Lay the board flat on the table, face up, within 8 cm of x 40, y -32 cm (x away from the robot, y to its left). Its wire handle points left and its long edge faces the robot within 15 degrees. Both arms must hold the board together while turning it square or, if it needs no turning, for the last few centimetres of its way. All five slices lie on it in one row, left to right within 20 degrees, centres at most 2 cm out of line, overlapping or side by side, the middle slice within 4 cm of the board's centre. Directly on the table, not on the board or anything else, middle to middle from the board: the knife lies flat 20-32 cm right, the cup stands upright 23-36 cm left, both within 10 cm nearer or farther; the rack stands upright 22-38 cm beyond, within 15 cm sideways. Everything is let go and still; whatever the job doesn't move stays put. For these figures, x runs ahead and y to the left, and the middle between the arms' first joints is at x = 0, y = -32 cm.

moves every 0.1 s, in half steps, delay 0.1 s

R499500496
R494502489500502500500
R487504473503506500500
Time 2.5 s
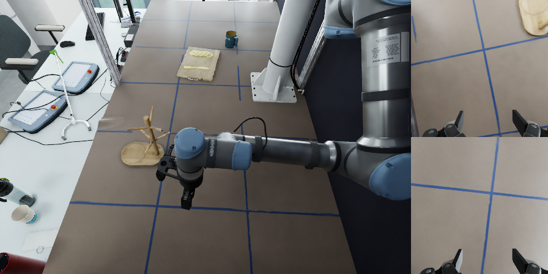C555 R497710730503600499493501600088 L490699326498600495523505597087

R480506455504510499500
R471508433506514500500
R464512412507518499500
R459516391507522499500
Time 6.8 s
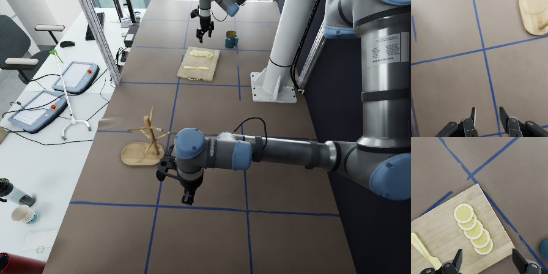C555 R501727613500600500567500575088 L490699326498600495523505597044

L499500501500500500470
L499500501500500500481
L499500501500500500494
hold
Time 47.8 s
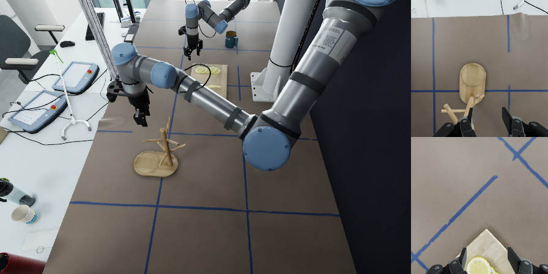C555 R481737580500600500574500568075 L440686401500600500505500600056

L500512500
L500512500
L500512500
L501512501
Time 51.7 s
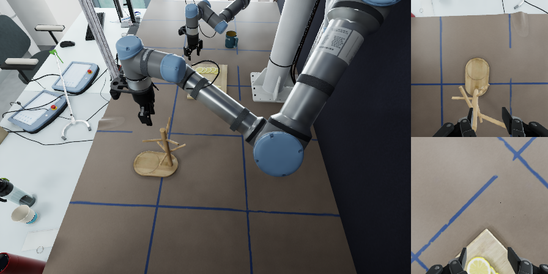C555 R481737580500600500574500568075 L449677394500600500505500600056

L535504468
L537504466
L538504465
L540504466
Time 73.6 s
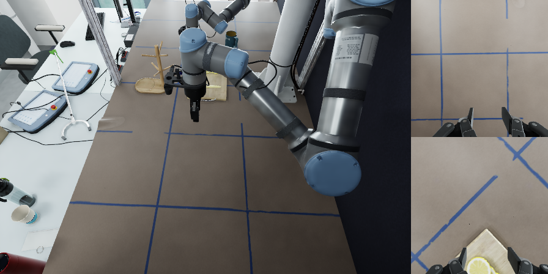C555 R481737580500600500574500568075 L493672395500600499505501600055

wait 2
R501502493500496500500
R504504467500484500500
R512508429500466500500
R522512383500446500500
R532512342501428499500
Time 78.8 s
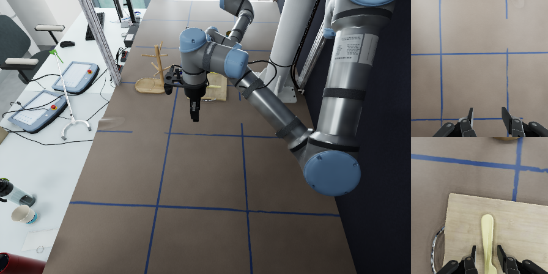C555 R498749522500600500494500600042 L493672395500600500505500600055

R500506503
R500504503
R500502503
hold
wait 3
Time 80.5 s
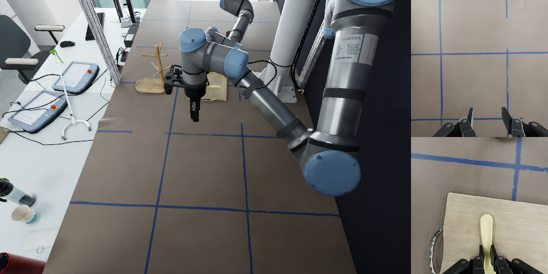C555 R498747522500600500494500600017 L493672395500600500505500600055

R497382500500500500483
R499370499
R499362496
R499394496
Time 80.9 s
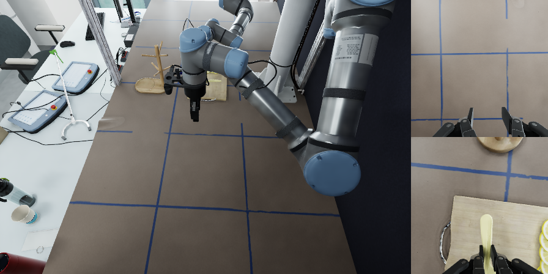C555 R498734523500600501494499600017 L493672395500600500505500600055

R500426497
R500456497
R500476497
R497488497
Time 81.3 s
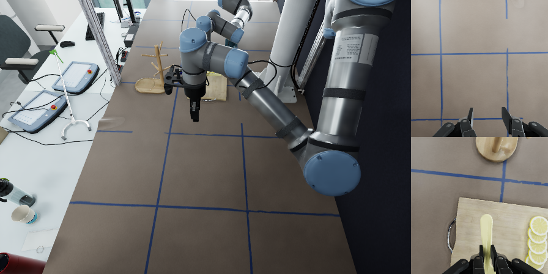C555 R498725523500600501494499600017 L493672395500600500505500600055

R497492497
R497496497
hold
hold
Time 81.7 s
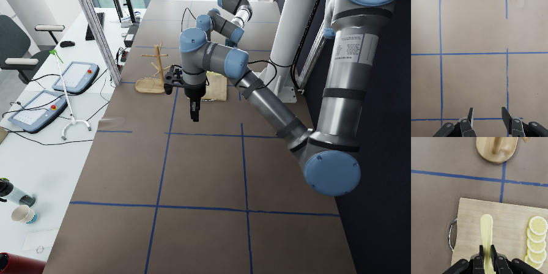C555 R498724522500600500494500600017 L493672395500600500505500600055

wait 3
R499510518
R494530568
R490558640
R488578721
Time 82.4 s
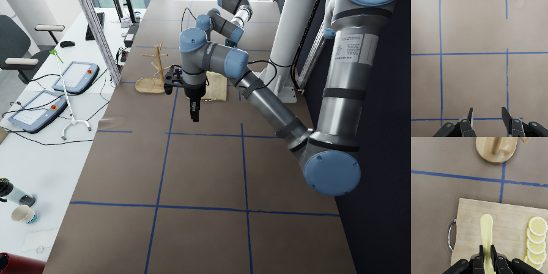C555 R498726526500600500494500600017 L493672395500600500505500600055

R491568695
R499568746
R510560783
R513544732
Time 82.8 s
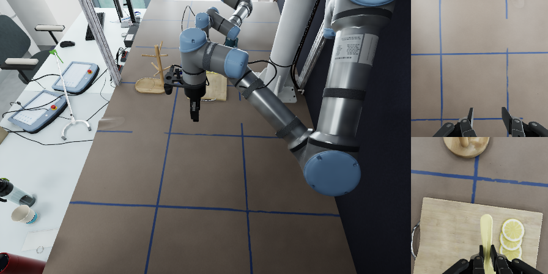C555 R496735553500600500494500600017 L493672395500600500505500600055

R524534757
R537520756
R533512701
R537502688
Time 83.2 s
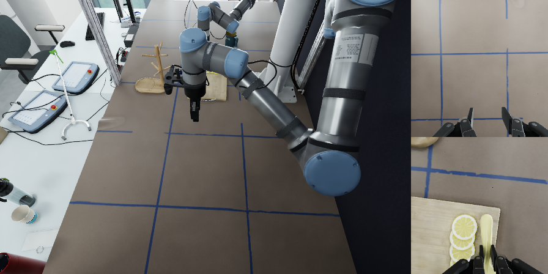C555 R499739580500600500494500600017 L493672395500600500505500600055

R533496644
R525496602
R518496564
R510498535
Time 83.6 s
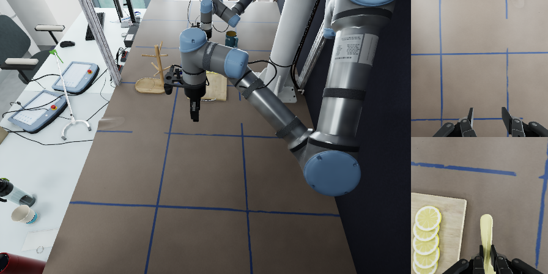C555 R503739600500600500494500600017 L493672395500600500505500600055

R506498517
R503498508
R503498506
hold
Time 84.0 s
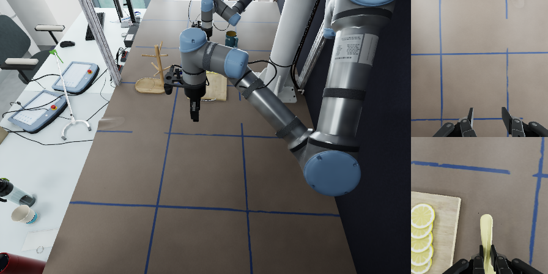C555 R503739602500600500494500600017 L493672395500600500505500600055

hold
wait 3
R499514499
R499524499
R499532499
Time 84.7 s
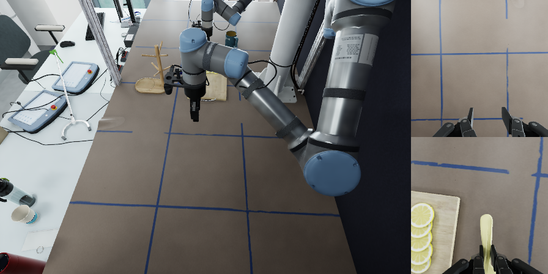C555 R503739602500600500494500600017 L493672395500600500505500600055

R500538497
R500538497
R500536497
R500530497
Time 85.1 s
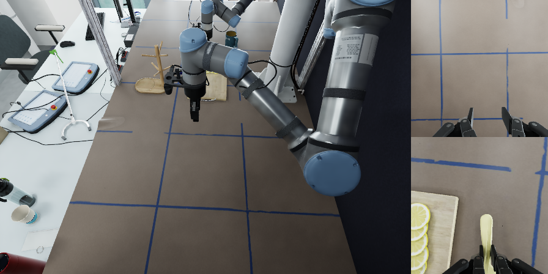C555 R503743602500600500494500600017 L493672395500600500505500600055

R500528497
R499526499
R499524499
R499522499
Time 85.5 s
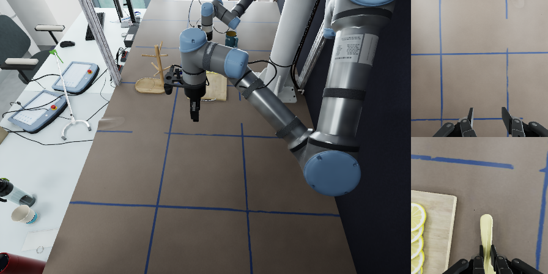C555 R503746602500600500494500600017 L493672395500600500505500600055

R500520497
R500520497
R501518499
R501516499
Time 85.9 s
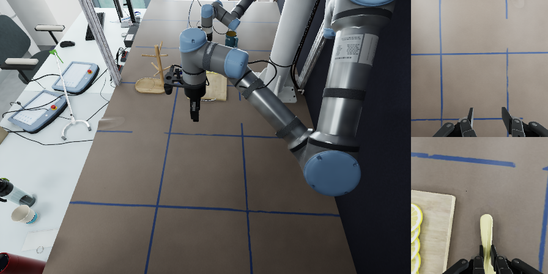C555 R503748602500600500494500600017 L493672395500600500505500600055

R501516499
R500514497
R500514497
R500512497
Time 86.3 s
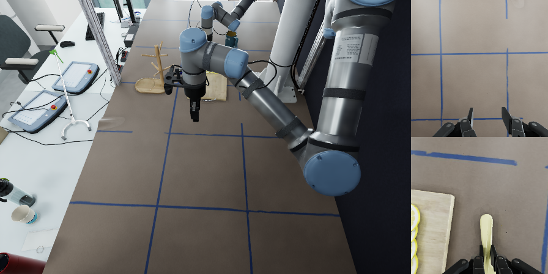C555 R503750602500600500494500600017 L493672395500600500505500600055

R500512497
R500510497
R499510499
R499510499
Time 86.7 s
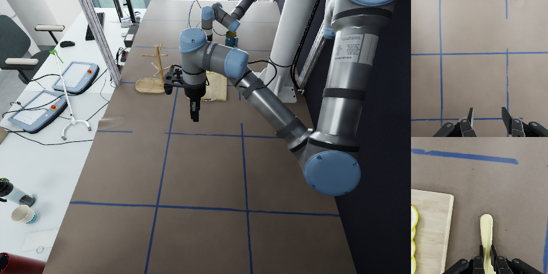C555 R503751602500600500494500600017 L493672395500600500505500600055

R499510499
R500510497
R500510497
R501512499
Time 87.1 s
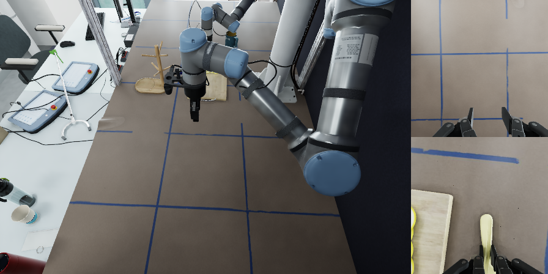C555 R503752602500600500494500600017 L493672395500600500505500600055

R501510499
R501508499
R500506497
R500504497
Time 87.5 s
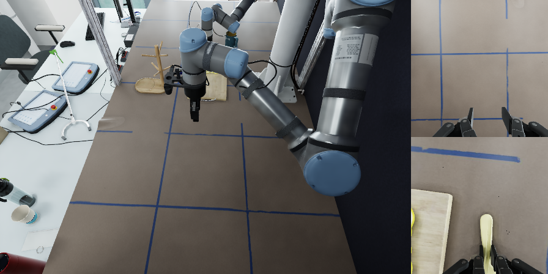C555 R503753602500600500494500600017 L493672395500600500505500600055

hold
hold
hold
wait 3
R500498500500500500540
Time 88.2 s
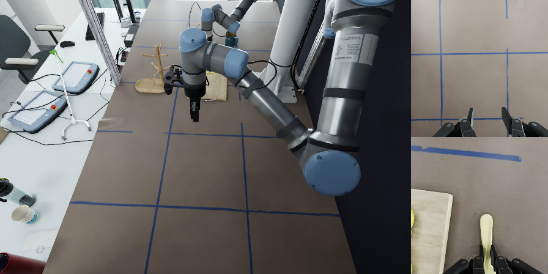C555 R503753602500600500494500600017 L493672395500600500505500600055

R501498501500500500540
R501454501500500500540
R501410501500500500540
R500410503500498500540
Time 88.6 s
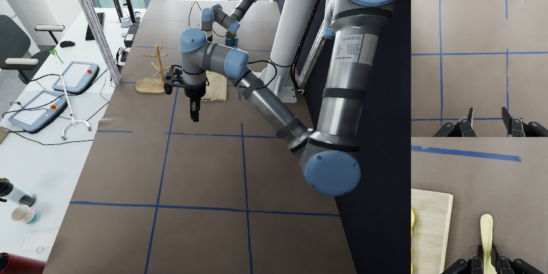C555 R503751601500600500494500600039 L493672395500600500505500600055

R499428504500500500533
R500456503500500500518
R500476503500500500515
R500488503500500500512
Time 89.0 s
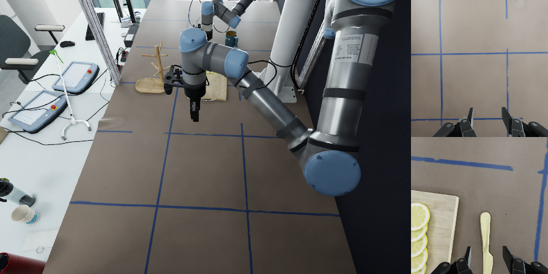C555 R503743602500600500494500600068 L493672395500600500505500600055

R500494503
R500496503
hold
hold
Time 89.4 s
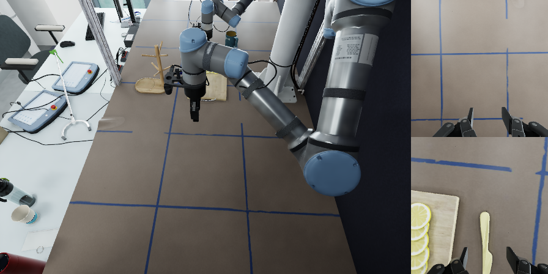C555 R503742602500600500494500600072 L493672395500600500505500600055

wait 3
R492504477500504500500
R471506422500514500500
R445504348500526500500
R429496283500536500500
R426486252500542500500
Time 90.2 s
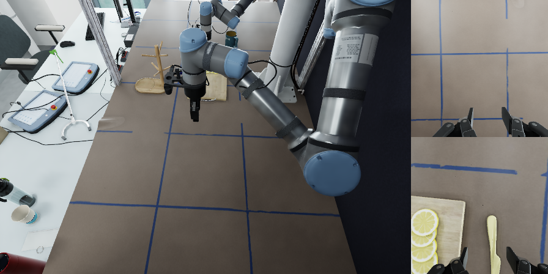C555 R500742594500600500499500600072 L493672395500600500505500600055

R444484302500534500500
R460480337500528500500
R476486397500516500500
R488490436500510500500
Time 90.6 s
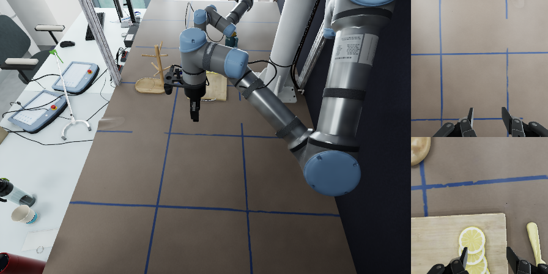C555 R492740567500600500515500599072 L493672395500600500505500600055

R494494466
R497498483
R500500492
R500500494
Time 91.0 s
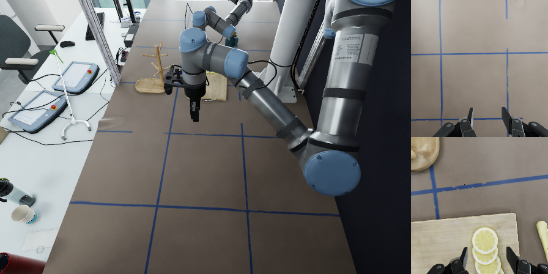C555 R491740564500600500517500599072 L493672395500600500505500600055

hold
hold
hold
hold
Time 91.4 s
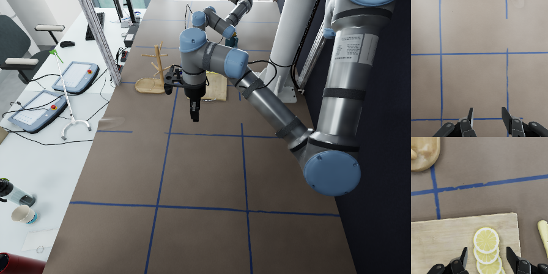C555 R491740563500600500517500599072 L493672395500600500505500600055

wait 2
R497508503
R494516503
R493522504500498500500
R493522504
R494522503
R497522503
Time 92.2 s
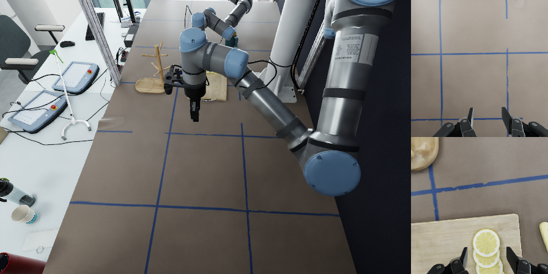C555 R491742563500600500516500599072 L493672395500600500505500600055

R499522501
R499522501
R499520501
R499518501
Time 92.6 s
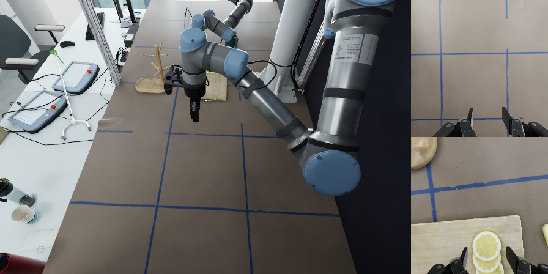C555 R490745563500600500516500599072 L493672395500600500505500600055

R500516500
R500516500
R501514501
R501512501
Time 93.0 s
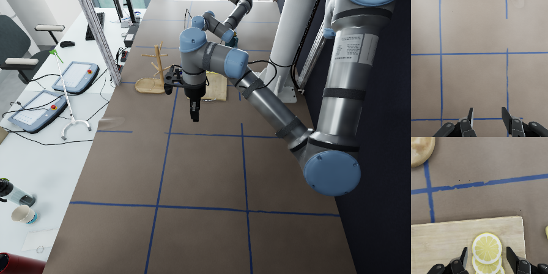C555 R490746563500600500516500599072 L493672395500600500505500600055

R500510500
R500510503
R500510503
R500510503
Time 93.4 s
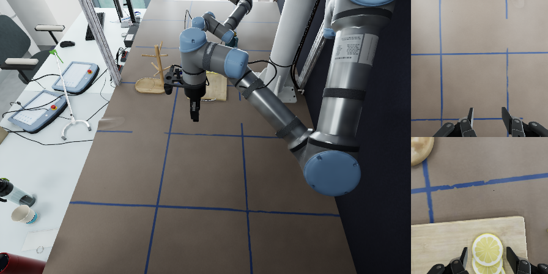C555 R490748563500600500516500599072 L493672395500600500505500600055

R500510503
R500510503
R500510503
R500510503
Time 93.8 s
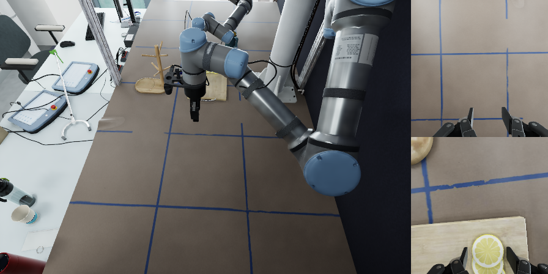C555 R490748563500600500516500599072 L493672395500600500505500600055

R501512501
R501512501
R501508501
R500506503
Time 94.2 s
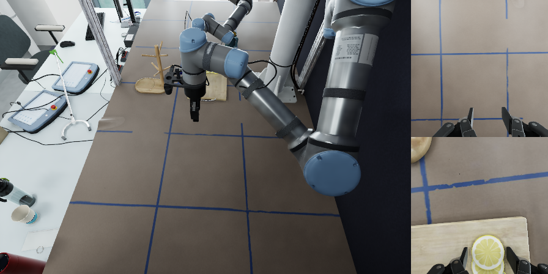C555 R490750563500600500516500599072 L493672395500600500505500600055

R500504503
hold
hold
R500502503500498500460
R500502503500498500460
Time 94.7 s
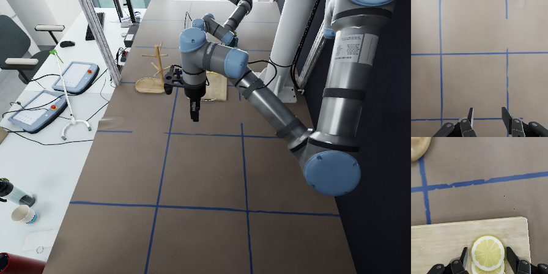C555 R490750563500600500516500599072 L493672395500600500505500600055

R500502500500498500460
hold
R500484500500500500460
R500466500500500500460
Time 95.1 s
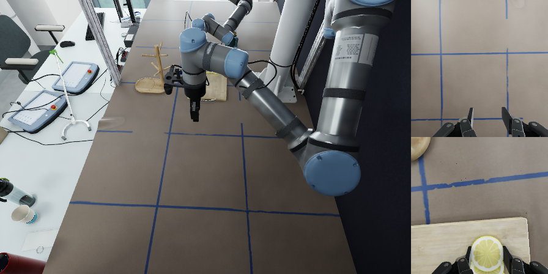C555 R490750564500600500515500599057 L493672395500600500505500600055

R504466487500512500460
R507468476500524500460
R507478470500532500490
R510484459500538500490
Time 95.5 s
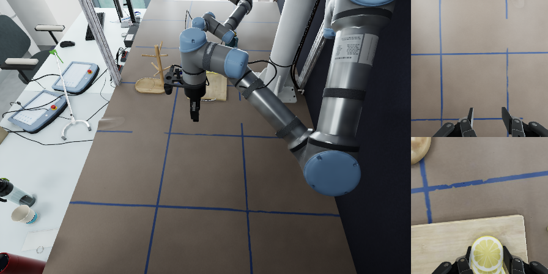C555 R491747563500600501521499598057 L493672395500600500505500600055

R513490453500542500490
R513494456500540500490
R513496456500544500490
R514498455500544500490
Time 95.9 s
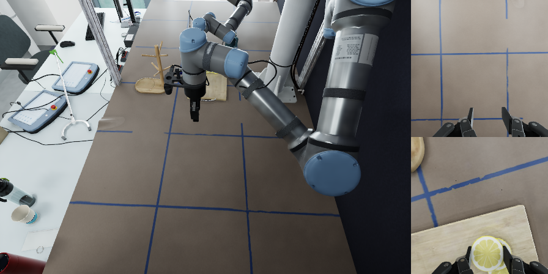C555 R492746558500600501535499594057 L493672395500600500505500600055

R511496458499542501490
R513496456499544501490
R514496455499544501490
R513496456500542500490
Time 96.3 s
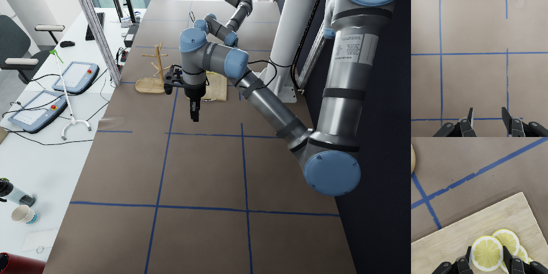C555 R494746554500600500551500586057 L493672395500600500505500600055

R514498455500544500490
R514498455500544500490
R513498456500542500490
R513496456500544500490
